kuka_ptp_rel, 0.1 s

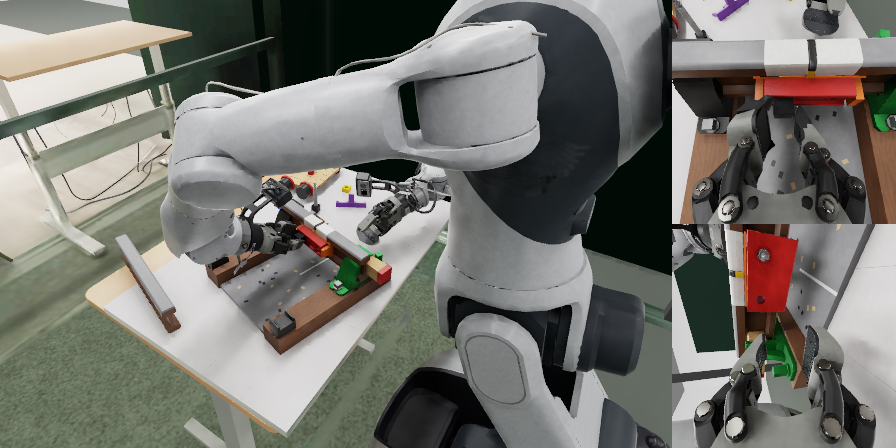R joints -41 -37 -17 -94 27 -30 -7, 275 -43 75, 34 90 -26, 10 -31 -95, 39. L joints 7 -64 45 -57 56 -36 51, 375 84 93, -23 -83 -51, -96 26 0, 20. Camera -114 660 698, 44 -67 -60, -83 -55 0

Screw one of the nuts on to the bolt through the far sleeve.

R: PTP_REL {A1 2.11, A2 1.50, A3 -0.46, A4 -1.37, A5 -1.23, A6 2.73, A7 2.66}
R: GRIP(37.5)
L: GRIP(0.0)
